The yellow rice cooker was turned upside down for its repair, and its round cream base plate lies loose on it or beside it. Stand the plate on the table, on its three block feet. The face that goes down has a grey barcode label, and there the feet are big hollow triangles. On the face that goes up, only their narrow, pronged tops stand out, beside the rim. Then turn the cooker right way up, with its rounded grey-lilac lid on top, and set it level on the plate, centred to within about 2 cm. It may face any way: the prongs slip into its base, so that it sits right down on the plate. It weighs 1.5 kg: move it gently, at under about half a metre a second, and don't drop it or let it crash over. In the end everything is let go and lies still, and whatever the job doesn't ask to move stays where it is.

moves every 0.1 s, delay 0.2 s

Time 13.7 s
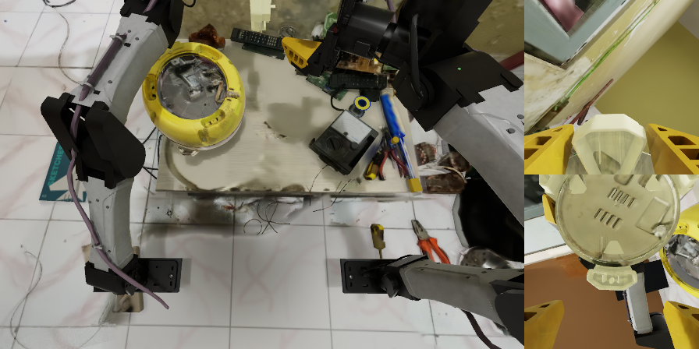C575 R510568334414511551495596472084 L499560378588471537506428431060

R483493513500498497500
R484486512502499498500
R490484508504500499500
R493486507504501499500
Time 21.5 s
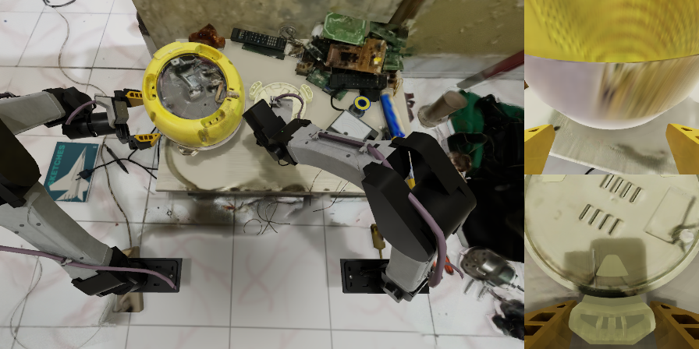C575 R511661329505584555599502488060 L428644333592525530525519405093

R504506496
R504507495497500499490
R504506495497500499535
R504507496497500499535
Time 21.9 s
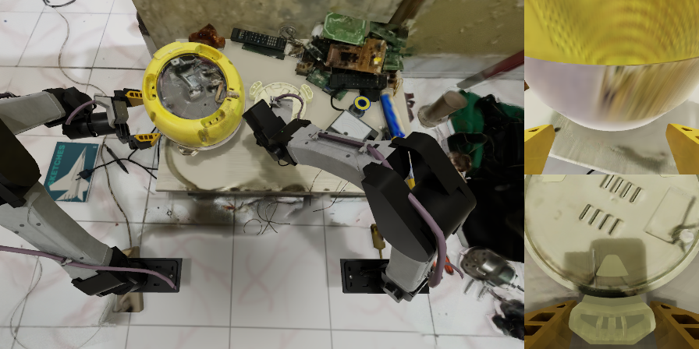C575 R511661329505583555599502488060 L428644333592525530526519405093

R503505496498500499527
R500500500500500500500
hold
hold
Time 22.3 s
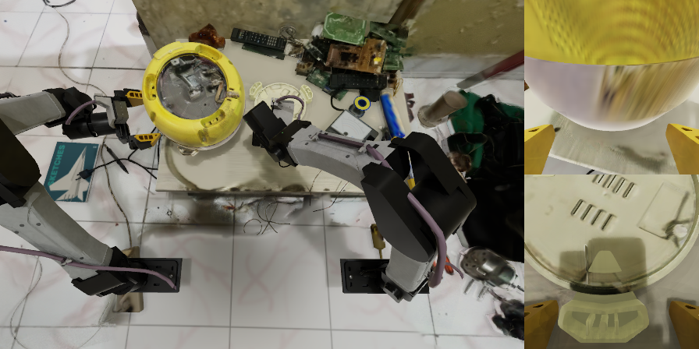C575 R512662328507584554599500487093 L428644333592525530526519405093

hold
R500496498
R500492495
R500482493
R498471491501499501500
R499461506501496505500
R498452524503494510500
R499445548505489516500
R502438568508485519500
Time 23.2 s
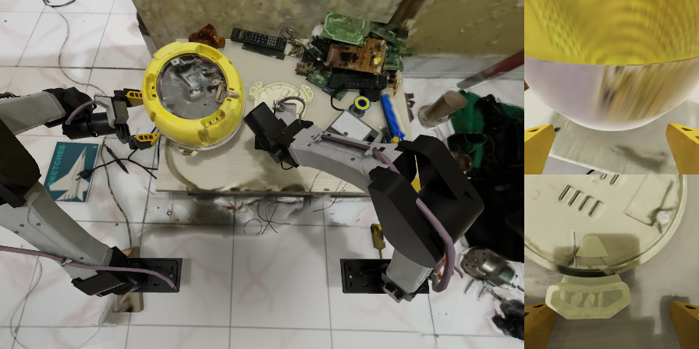C575 R515660325509586550599497488093 L428644333592525530526519405093

R503435577511479521500
R501437577514473521500
R496448571517464521500
R491460565519458519500
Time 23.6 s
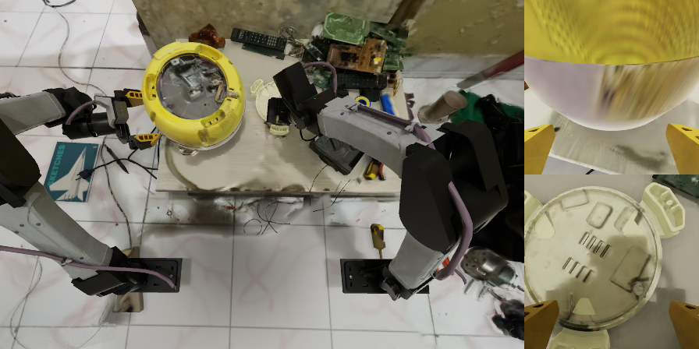C575 R523648347490583554599514497093 L428644333592525530525519405093

R481477548521452517500
R471484535523448516500
R457484516527446515500
R448481504530445516500
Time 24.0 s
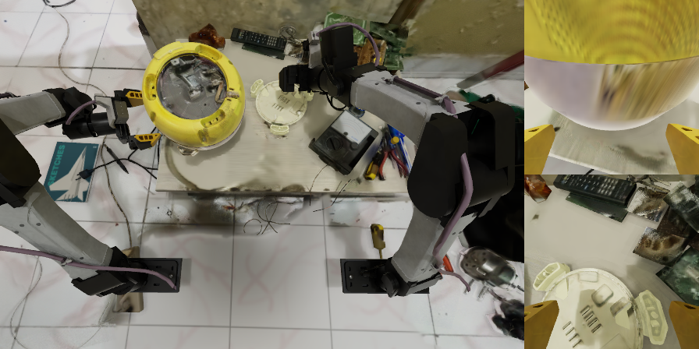C575 R526645366457569559590527534093 L428644333592525530525519405093

R443481488532446516500
R441483477532447516500
R441486463532449516500
R441487454533450517500
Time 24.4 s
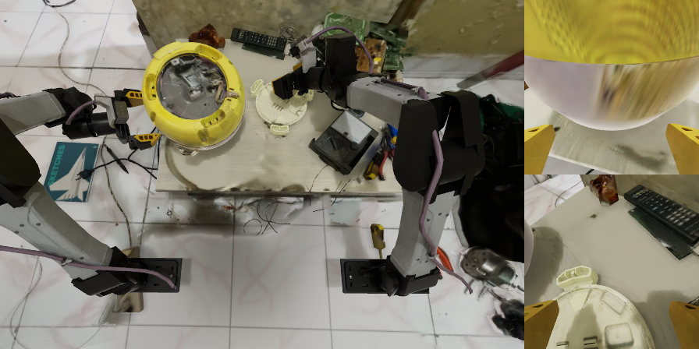C575 R513648367424546545559522578093 L428644333592525530525519405093

R441489442532451517500
R445494434529453516500
R460496441522462513500
R473497452516470510500
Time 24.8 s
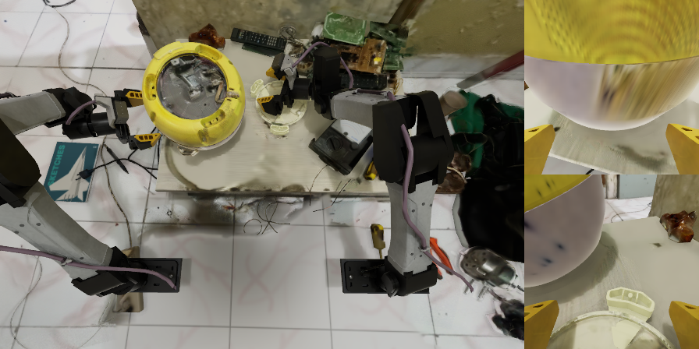C575 R496649355404523518518498598093 L428644333592525530525519405093

R487493470510480507500
R494490483508487506500
R496489490506491505500
R497491493504493504500
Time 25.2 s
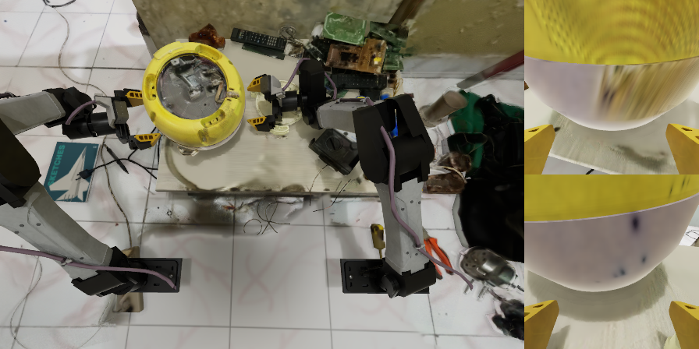C575 R490650345401516500498488599093 L428644333592525530525519405093

R497493494503494503500
R497493494503495503500
R497492496503496503500
R497493498502497502500
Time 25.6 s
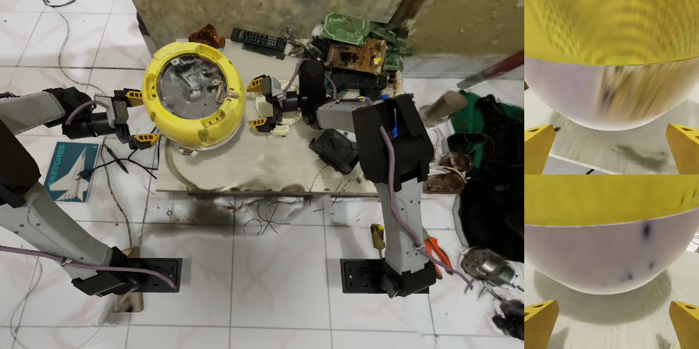C575 R490650344401514497495486599093 L428644333592525530525519405093

R498496499
R498497500
R498497502
R499497503
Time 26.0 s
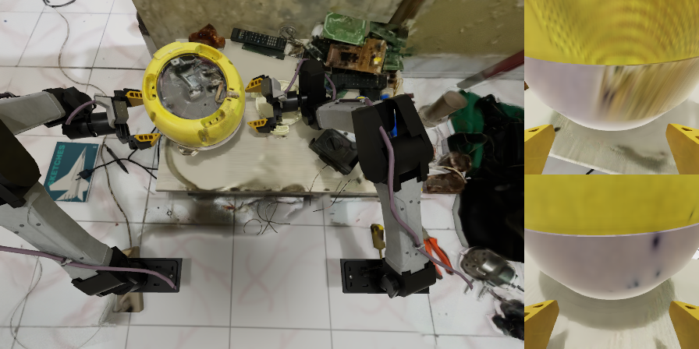C575 R490649343401513494493485599093 L428644333592525530525519405093

R499498503
R500499502
hold
hold
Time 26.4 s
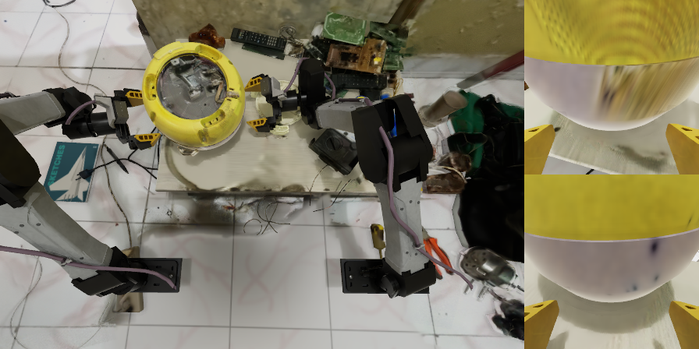C575 R489648344401512494492484598093 L428644333592525530525519405093

hold
R496499501500499499500 L503499499501500499500
R491498501500497499500 L506498499501499499500
R490497500 L508498499
R491497498502498500500 L509497499498499497500
R493499497 L510499500496500496500
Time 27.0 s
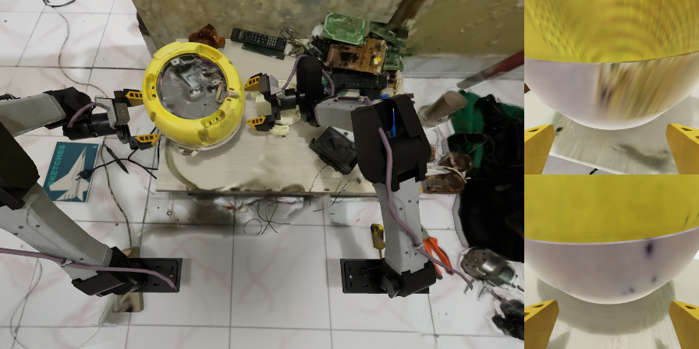C575 R487648344401513493491485598093 L429644333591526532526524406093

R495500498 L510500500496500496500
R495500499 L510499500497500497500
R493500498 L509498500497500497500
R493499499 L508497500497500497500
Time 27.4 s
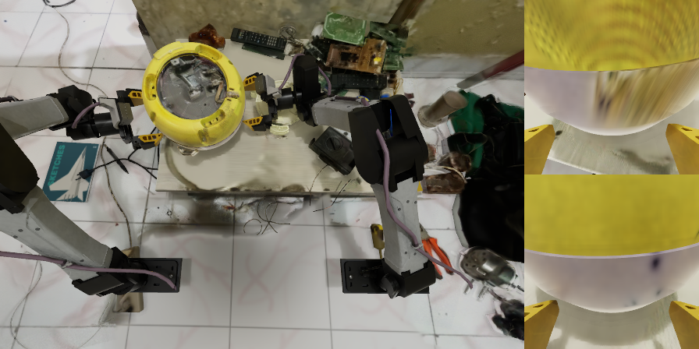C575 R486647344401513492490485598093 L431644333591526532526524406093

R492499498 L508497500497500497500
R490496497501499501500 L509495500498501496500
R489494496 L511493500498501495500
R488491495502498501500 L512492500499502495500
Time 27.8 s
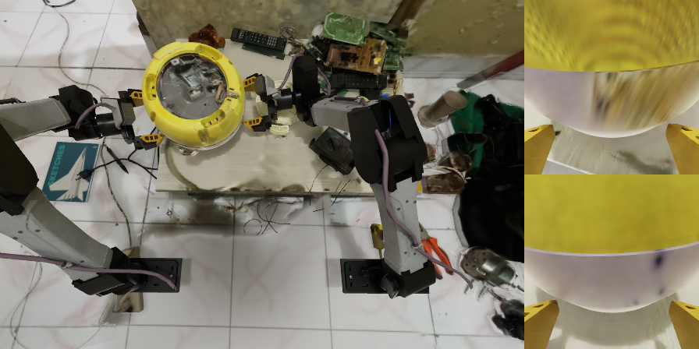C575 R486648343401513492490485598093 L431645333591526532527523406093

R488491495 L512492500499502495500
R489491496 L512491500499502495500
R489491496 L512491500499502495500
R489490496 L512491500499502495500
